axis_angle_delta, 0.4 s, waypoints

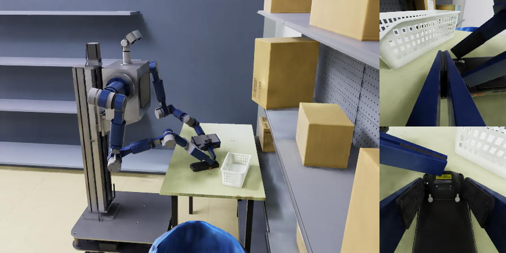R 448 -68 39, 67 38 -63, 50 -87 0, 51. L 472 -40 47, 41 -87 -29, -90 -43 0, 0. Camera 519 -1776 857, -10 93 -34, 99 10 0

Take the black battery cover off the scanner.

right position: -1.1 -0.7 2.0; rotation: -0.50 0.86 0.01 13.8; gripper: 7.3
left position: 0.1 -0.1 0.3; rotation: 0.76 0.55 -0.35 0.7
